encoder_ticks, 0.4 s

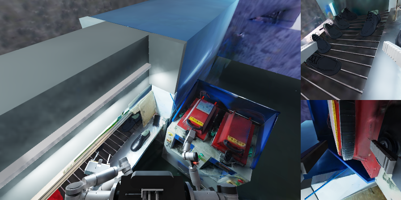R joints 111 -89 -105 -106 -38 68 130, 532 -370 231, 86 -42 -29, -24 18 -96, 62. L joints -125 -128 -38 -124 127 -110 -47, 331 401 174, 94 -1 -35, -12 -95 -29, 92. Camera -52 8 1267, 68 0 -73, 0 -100 0
3316,1039,857,838,1615,2818,3531,62,622,591,1614,633,3495,801,1518,92

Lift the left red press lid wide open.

3291,1064,831,853,1568,2754,3593,61,622,591,1614,633,3495,801,1518,92
